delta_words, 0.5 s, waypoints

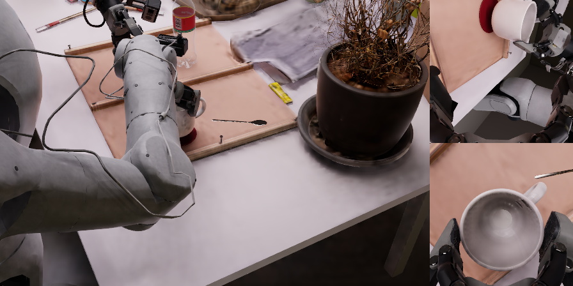R -89 740 950, 15 81 57, 96 0 -26, 99. L -194 689 1090, 49 55 -68, 31 -84 -45, 120. Camera 842, 0 67 74, 100 0 0

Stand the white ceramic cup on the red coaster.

R left 1 down 15 tipaway 0 close 41 L right 0 open 1
